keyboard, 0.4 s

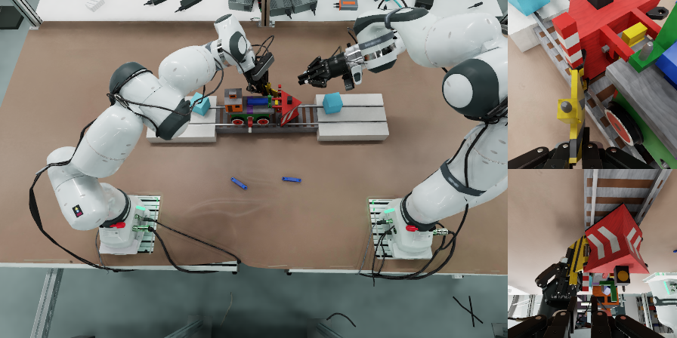R 166 947 729, -87 50 -5, 4 -2 -100, 18. L 28 1077 760, 43 86 -28, -57 1 -82, 7. Camera 1157, -2 93 36, 100 2 0

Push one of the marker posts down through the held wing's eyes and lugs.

L> x1
